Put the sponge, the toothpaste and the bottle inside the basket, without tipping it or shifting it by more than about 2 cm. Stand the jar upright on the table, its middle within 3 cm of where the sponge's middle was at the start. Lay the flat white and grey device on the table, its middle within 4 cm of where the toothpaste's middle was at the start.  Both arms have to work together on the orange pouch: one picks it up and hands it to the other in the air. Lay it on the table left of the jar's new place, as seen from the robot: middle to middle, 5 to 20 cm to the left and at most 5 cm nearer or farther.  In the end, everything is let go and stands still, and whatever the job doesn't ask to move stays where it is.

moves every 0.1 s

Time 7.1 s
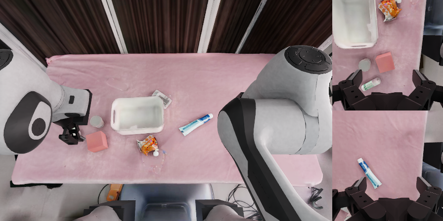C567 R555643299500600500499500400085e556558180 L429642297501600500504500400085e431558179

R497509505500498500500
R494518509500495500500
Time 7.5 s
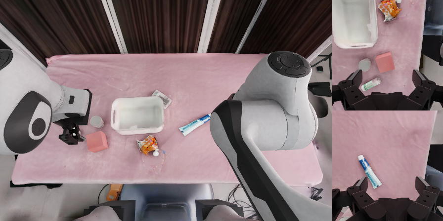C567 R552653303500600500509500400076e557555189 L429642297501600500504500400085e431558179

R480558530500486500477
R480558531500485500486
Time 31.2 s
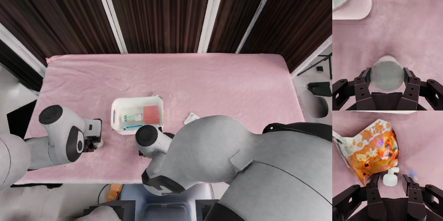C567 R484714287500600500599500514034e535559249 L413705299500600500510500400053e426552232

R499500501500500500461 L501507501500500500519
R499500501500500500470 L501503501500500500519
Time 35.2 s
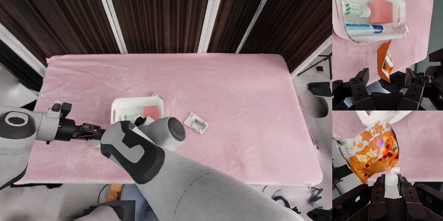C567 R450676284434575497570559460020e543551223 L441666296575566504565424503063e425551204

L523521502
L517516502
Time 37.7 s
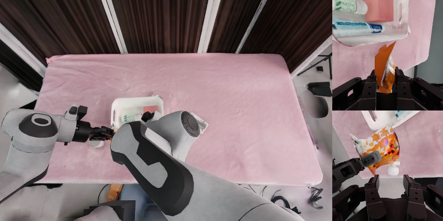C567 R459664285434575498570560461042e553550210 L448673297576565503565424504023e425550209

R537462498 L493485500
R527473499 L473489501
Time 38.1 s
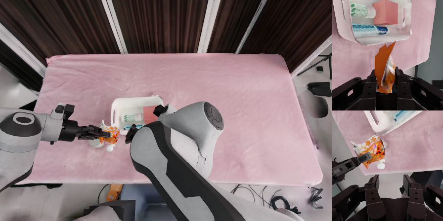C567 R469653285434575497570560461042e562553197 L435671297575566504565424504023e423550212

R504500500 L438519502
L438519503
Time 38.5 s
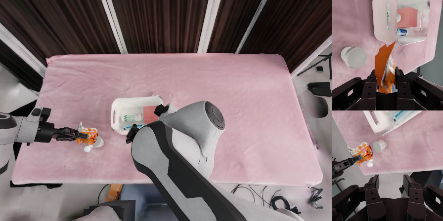C567 R469653285434575497570560461042e562553196 L409679298575566504566425504023e417553230

L438520503
L444528502
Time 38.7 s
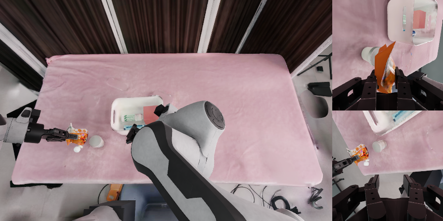C567 R469653285434575497570560461042e562553196 L396684298575566504566425504023e412557241

L449535502
L469540502
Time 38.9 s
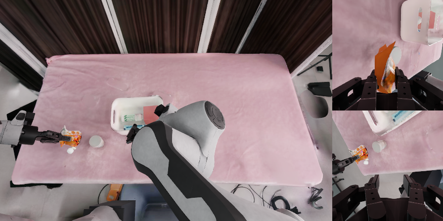C567 R470653285434575497570560461042e562553196 L387693298575566503566425504023e407562250

L483539503
L497530502
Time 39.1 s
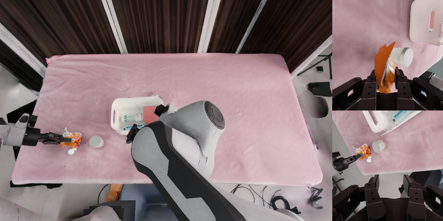C567 R470653285434575497570560461042e562553196 L385700298576565503565424504023e404567257

L498524501
L499516500
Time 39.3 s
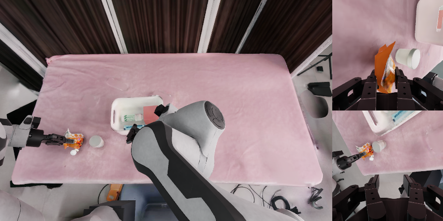C567 R470653285434575497570560461042e562553196 L385705298576565503565424504023e403570260

L499512501
L499506501
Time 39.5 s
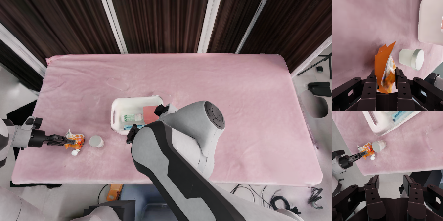C567 R470653285434575497570559461042e562553196 L385707298576565503565424504023e402571261

hold
hold
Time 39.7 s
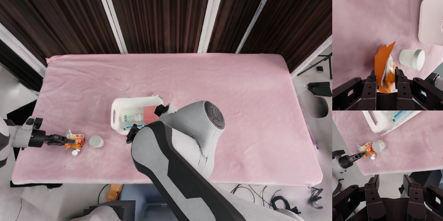C567 R470653285434575497570559461042e562553196 L384707298576565503565424504023e402571261

hold
hold
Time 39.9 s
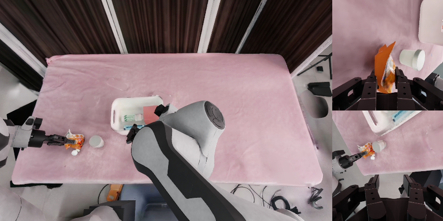C567 R470653285434575497570559461042e562553196 L384707298576565503565424504023e402571261

hold
hold
L500501499500500500524
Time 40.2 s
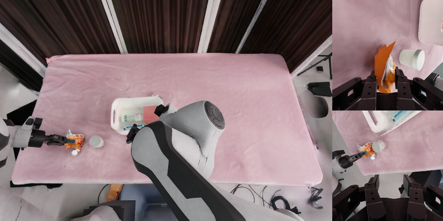C567 R470653285434575497570559461042e562553196 L384707298576565503565424504023e402571261

L500502499500500500524
L500504500500500500524
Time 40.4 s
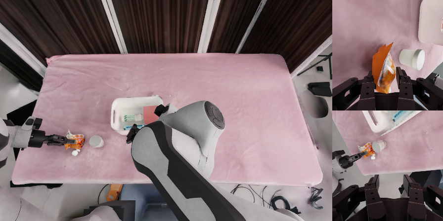C567 R470653285434575497570559461042e562553196 L384707298576565503565424504035e402571261

L500506500500500500516
L495506500500500501507
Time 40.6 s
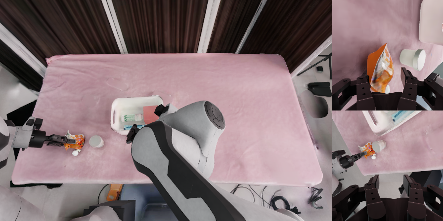C567 R470653285434575497570559461042e562553196 L384708298576565503565424504047e401572262

L490503500
L481500500
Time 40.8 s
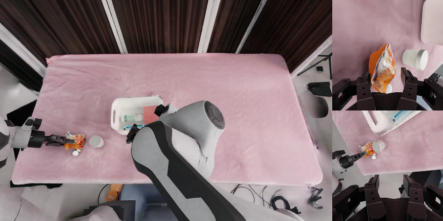C567 R470653285434575497570559461042e562553196 L382708298575566504566425504047e400572262

L475500499
L473490499500500502500
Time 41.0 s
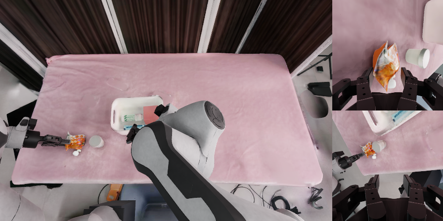C567 R470653285434575497570559461042e562553196 L376708298575566504566425504047e399573262

L475479499500500505500
L484466499499500508500
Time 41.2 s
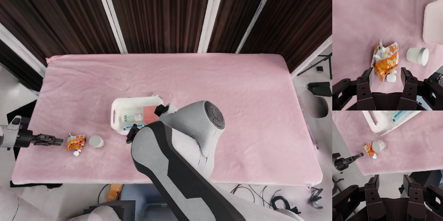C567 R470653285434575497570559461042e562553196 L371702298572569504569428504047e400571259

L490463498499500509500
L495470498499500508500
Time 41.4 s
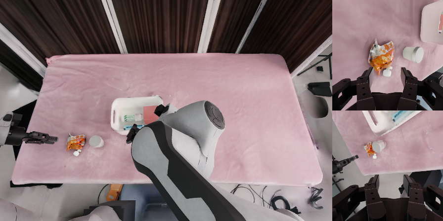C567 R470653285434575497570559461042e562553196 L369694298568573504573432504047e403565254

L495476498499500507500
L495485498499500505500
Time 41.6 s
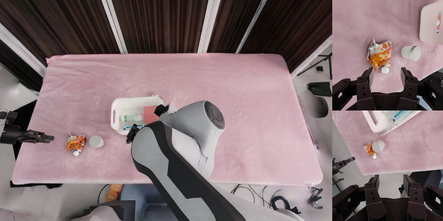C567 R470653285434575497570559461042e562553196 L368690298565576504576435504047e405562249

L497489500499500503500
L499496499
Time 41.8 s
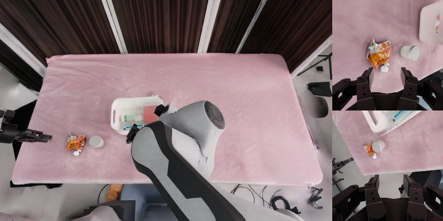C567 R470653285434575497570559461042e562553196 L368688298563577503577436504047e406561248

hold
hold
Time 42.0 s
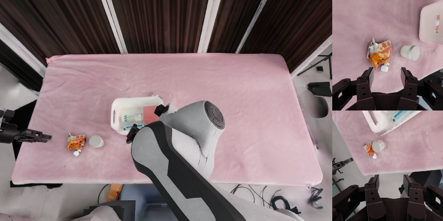C567 R470653285434575497570559461042e562553196 L368687297563577503577437504047e406561248

hold
hold
hold
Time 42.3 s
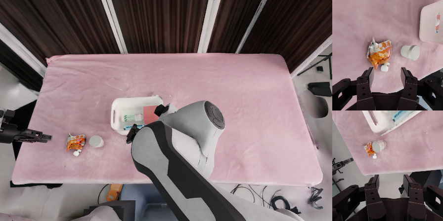C567 R470653285434575497570559461042e562553196 L368687297563577503577437505047e406561248

hold
hold
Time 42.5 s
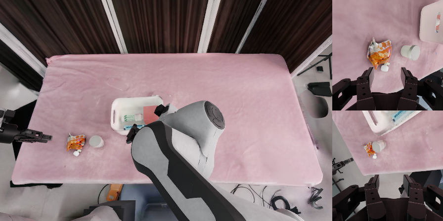C567 R470653285434575497570559461042e562553196 L368688297563577503577437505047e406561248

hold
hold
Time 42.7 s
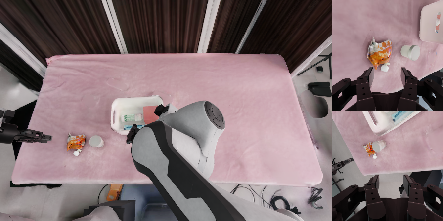C567 R470653285434575497570559461042e562553196 L368688297563577503577437505047e406561248

hold
hold
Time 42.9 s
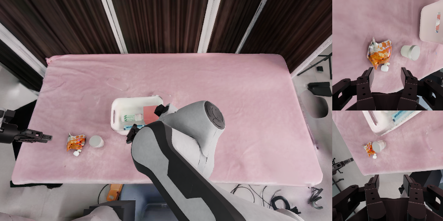C567 R470653285434575497570559461042e562553196 L368688297563577503577437505047e406561248

hold
hold
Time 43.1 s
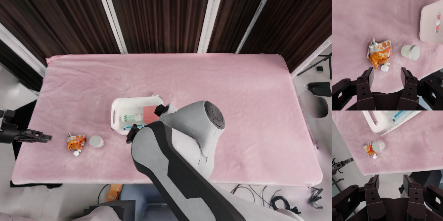C567 R470653285434575497570559461042e562553196 L368688297563577503577437505047e406561248

hold
hold
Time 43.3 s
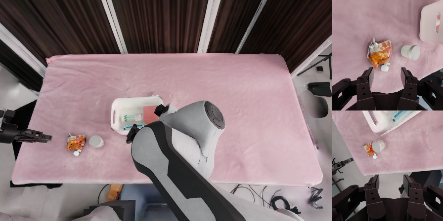C567 R470653285434575497570559461042e562553196 L368688297563577503577437505047e406561248

done
